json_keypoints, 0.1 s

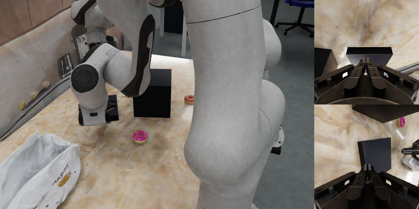R 599 -236 85, -30 54 -79, -31 73 62, 1. L 485 -45 79, 33 -57 -75, 86 50 -1, 1. Camera -3 623 631, 31 -78 -55, -93 -37 0
{"right": {"points": [634.6, -300.9, 179.2, 601.8, -243.8, 78.3, 595.3, -228.3, 91.4]}, "left": {"points": [445.1, 23.5, 169.0, 493.9, -40.0, 79.0, 475.3, -50.8, 79.1]}}

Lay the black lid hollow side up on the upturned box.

{"right": {"points": [637.6, -298.6, 173.2, 605.2, -243.3, 71.2, 598.0, -228.8, 83.4]}, "left": {"points": [448.5, 23.9, 162.1, 496.3, -39.7, 71.7, 478.8, -49.9, 71.9]}}
